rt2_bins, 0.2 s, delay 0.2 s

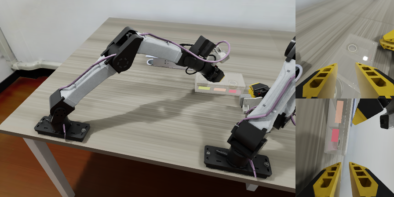R 344 -391 59, 88 47 -12, 5 15 99, 17. L 401 -249 74, 47 -67 -58, -82 -58 0, 39. Camera -412 -124 608, 73 18 -66, 23 -97 -1

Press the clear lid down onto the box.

0 128 128 128 128 128 128 210 128 128 128 128 128 128 148
